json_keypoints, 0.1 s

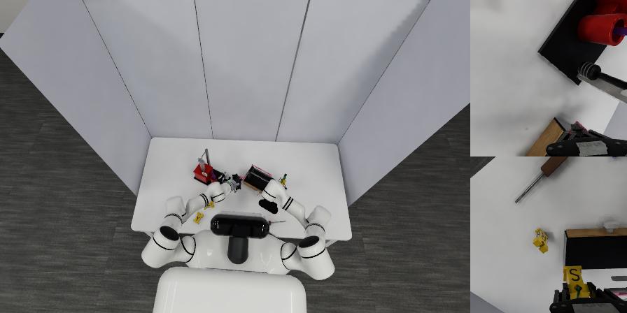R 413 -199 145, 46 -24 -85, 47 89 0, 36. L 469 13 60, 57 -30 -77, 82 30 49, 0. Camera -151 -2 1458, 48 3 -88, 7 -100 0
{"right": {"points": [357.1, -170.7, 247.8, 399.7, -224.2, 145.3, 425.7, -174.8, 145.5]}, "left": {"points": [400.6, 48.4, 152.4, 476.9, 15.7, 65.2, 460.6, 9.7, 55.4]}}

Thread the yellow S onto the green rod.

{"right": {"points": [359.7, -171.7, 247.7, 405.2, -219.7, 145.3, 425.6, -181.0, 145.5]}, "left": {"points": [400.6, 48.3, 152.3, 476.9, 15.8, 65.1, 460.6, 9.8, 55.3]}}
